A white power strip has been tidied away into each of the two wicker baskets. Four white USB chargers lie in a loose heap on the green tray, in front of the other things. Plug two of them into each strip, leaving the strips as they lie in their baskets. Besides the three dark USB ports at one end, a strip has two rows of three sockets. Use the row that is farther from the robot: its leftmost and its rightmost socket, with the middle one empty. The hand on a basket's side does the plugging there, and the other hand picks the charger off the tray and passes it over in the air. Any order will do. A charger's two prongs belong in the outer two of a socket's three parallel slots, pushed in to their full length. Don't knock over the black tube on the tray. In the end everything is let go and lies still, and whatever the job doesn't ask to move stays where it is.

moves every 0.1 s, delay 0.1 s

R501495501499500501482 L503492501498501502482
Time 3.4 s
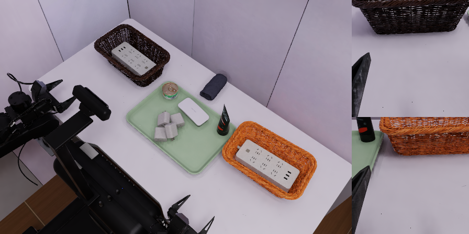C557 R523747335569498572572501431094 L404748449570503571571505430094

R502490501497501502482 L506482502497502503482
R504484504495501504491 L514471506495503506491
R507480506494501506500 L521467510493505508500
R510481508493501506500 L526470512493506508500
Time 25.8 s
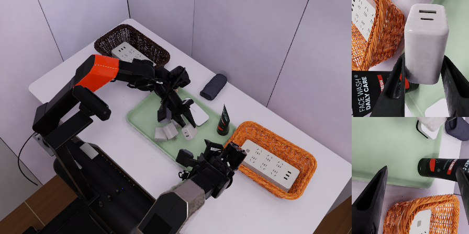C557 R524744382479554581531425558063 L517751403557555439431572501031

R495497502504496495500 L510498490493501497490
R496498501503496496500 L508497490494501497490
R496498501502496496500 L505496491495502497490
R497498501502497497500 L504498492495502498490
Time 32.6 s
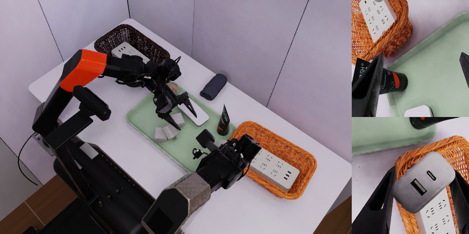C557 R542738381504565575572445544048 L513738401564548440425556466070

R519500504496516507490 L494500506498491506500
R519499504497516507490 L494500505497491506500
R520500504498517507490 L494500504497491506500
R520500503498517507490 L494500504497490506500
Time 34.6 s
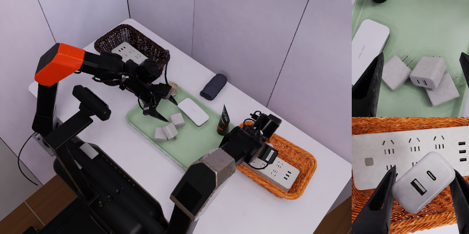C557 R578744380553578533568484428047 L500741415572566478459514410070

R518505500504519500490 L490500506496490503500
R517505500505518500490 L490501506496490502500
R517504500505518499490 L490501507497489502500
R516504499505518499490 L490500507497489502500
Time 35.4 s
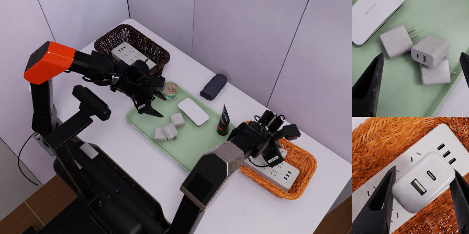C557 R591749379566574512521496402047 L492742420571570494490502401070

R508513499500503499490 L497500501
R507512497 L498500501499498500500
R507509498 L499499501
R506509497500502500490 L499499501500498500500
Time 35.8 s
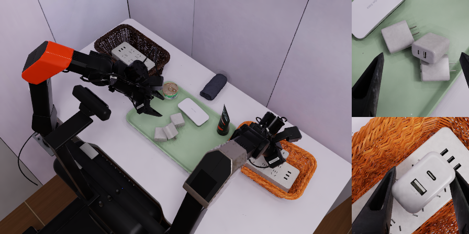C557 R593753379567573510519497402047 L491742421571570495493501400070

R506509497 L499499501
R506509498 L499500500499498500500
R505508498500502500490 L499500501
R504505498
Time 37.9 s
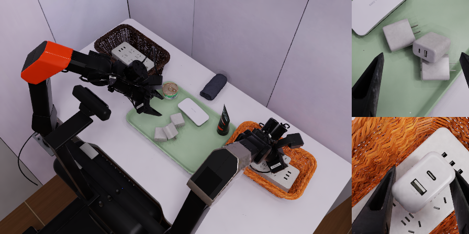C557 R596759378567573509516497401047 L491742421571570497496500400070

R501501499
R501501499
R501501499
R501501498
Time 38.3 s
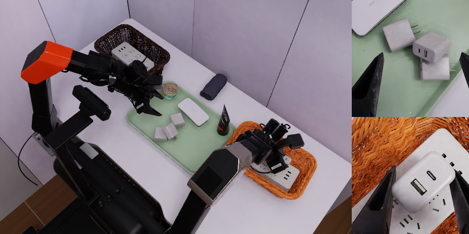C557 R596759377567573509516497401047 L491742421571570497496500400070

R500502500
R499502500
R499502500
R499502500
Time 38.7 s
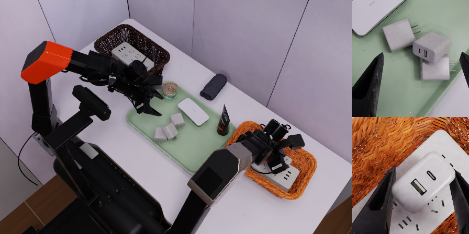C557 R596759377568573509516498401047 L491742421571570497496500400070

R499502500
R499502500
R499502500
R499502500
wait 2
R499499501
R498496501
R498498502
R498500501
R498500502
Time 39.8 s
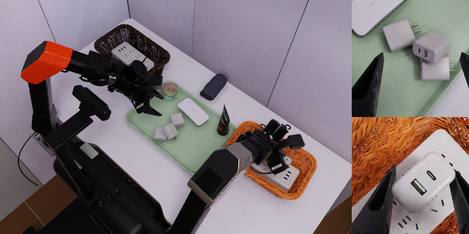C557 R596759377567573509516497401047 L491742421571570497496500400070

R498499502
R497499503
R497499503
R497499503
R497499503
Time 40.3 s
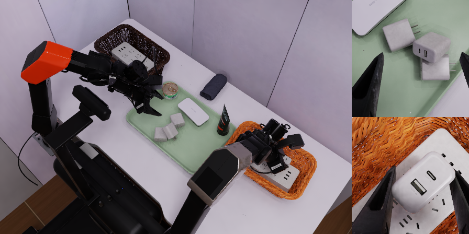C557 R596759377568573509516497401047 L491742421571570497496500400070

R496499503
R497500503
hold
R499500501
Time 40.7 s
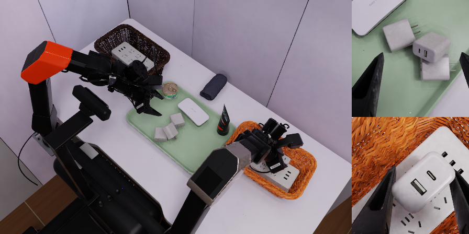C557 R595760378567573509516497401047 L491742421571570497496500400070

hold
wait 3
R500503500
R501506499
R501506499
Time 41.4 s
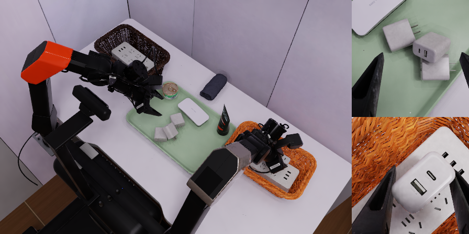C557 R595760378568573509516498401047 L491742421571570497496500400070

R502507499
R502507498
R502508498
R502505498
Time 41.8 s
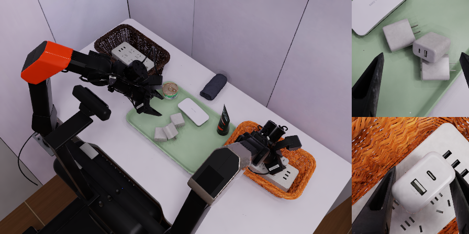C557 R595763378567574509516498401047 L491742421571570497496500400070

R503502498
R502502498
R502502498
R502502498
R503502498
R502502499
R502502499
R501501499
hold
R501500499500501500517 L503500500503502501492
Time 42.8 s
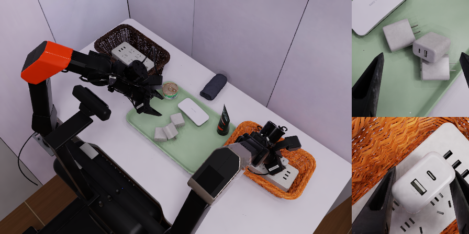C557 R595763378567573510516498401047 L491742421571570497496500400070

R501498500500501500517 L507500501506505503492
R501498500500500500513 L512499501509508504495
R501494500 L514502501511509506500
R497481500 L515504501512510507500
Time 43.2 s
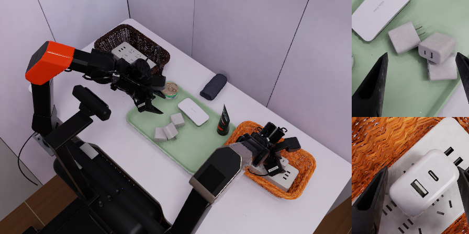C557 R595766377566575508516496401062 L493741422567574499486511402062

R493470500 L515505500512512507500
R487460506507498499500 L513506501512512507500
R482455511512497499500 L512507501511511507500
R478458514515495500500 L511508500511512507500
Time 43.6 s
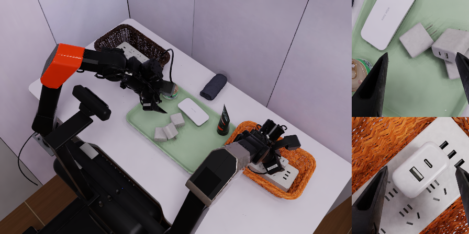C557 R591759377564576510517499401062 L497742423561579501470525408062

R476462516518493501500 L510509500511513507500
R474464515519492501500 L508513500510512508500
R473465514518492501500 L507515501510512508500
R471465513518492502500 L506519500510513508500
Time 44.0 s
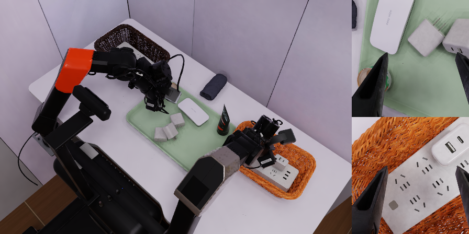C557 R582749384558574533525522406062 L500744424554584504452534420062

R470465512518492502500 L506521500510513508500
R481474505511495500500 L504515499505508505500
R480474504511494500500 L503516499505508505500
R473471507514492502500 L502518501508511506500
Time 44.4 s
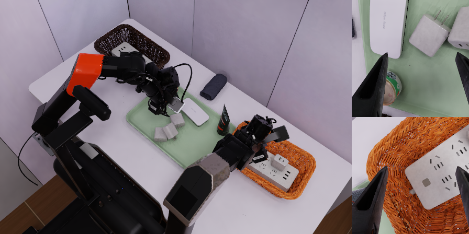C557 R573741388550569551532540414062 L501751425547588506437538432062

R479475504511495501500 L502513500505507505500
R478472503511494500500 L502515499504508505500
R471471504513491502500 L503518500507512506500
R477475502511493501500 L502515500505508505500
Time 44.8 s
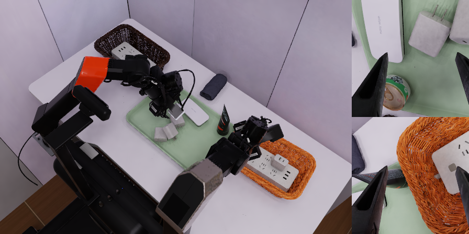C557 R565735390541564565538553424062 L502755425542590508426539445062

R478474501510494500500 L501515499504507505500
R476476500510494501500 L501514500505509505500
R476477500510494501500 L501513500504508505500
R483480499508495500500 L501511499503506504500
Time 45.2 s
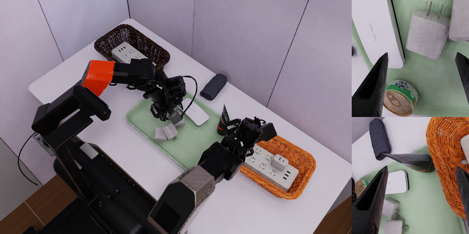C557 R556729391533557575541563434062 L502760426537592509418537457062

R485483498506496500500 L500510499502505503500
R487485498506496500500 L500508499502504503500
R487485498506497499500 L500506499502504503500
R490486498505498499500 L501507499502504502500
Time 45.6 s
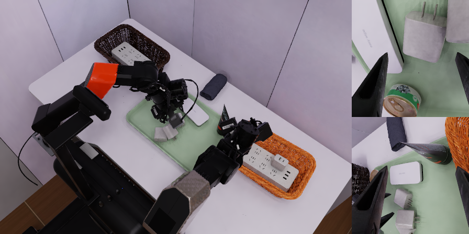C557 R551725391527552581543569442062 L502763426534594510414535464062

R490487498504497499500 L501506499501503502500
R490487499504497500500 L500505499501503502500
R490488498504498500500 L500506499502503501500
R490487498504498499500 L500505499502503501500
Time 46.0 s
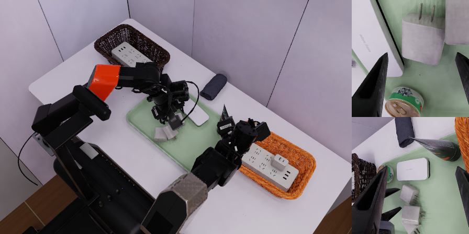C557 R549723391524550583544571445062 L502765426532594510412534467062

R492489498503498499500 L499503498
R495491499503499499500
R496492499
R496492498
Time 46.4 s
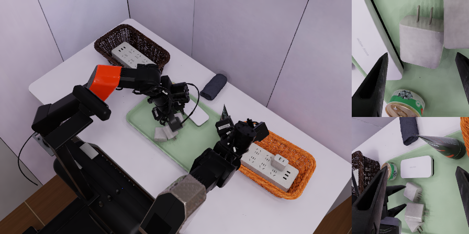C557 R548722391522549584545572447062 L502766426532594511411534469062

R496492498
R497492499
R497494499
R498497500
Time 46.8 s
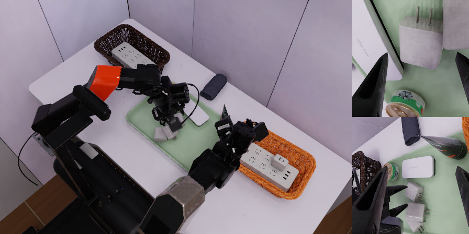C557 R547721391523548585545572447062 L502766426532594511411534469062

R499497500
hold
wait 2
L501502501496500500500
L501504502493500500500
